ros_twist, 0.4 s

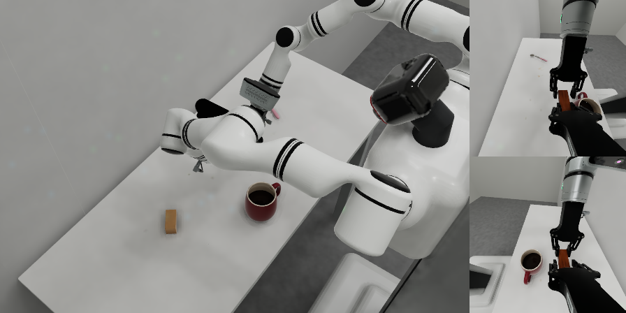R 410 15 154, 5 60 -80, 100 1 7, 45. L 410 53 150, -3 -52 -86, -100 -2 5, 28. Camera -56 662 1199, 36 -48 -80, -80 -59 0

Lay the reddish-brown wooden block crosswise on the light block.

right_twist: {linear: {x: -0.002, y: -0.029, z: 0.038}, angular: {x: 0.00, y: 0.00, z: 0.00}}
right_gripper: {position: 0.046}
left_twist: {linear: {x: 0.001, y: 0.000, z: 0.000}, angular: {x: 0.00, y: 0.00, z: 0.00}}
left_gripper: {position: 0.000}
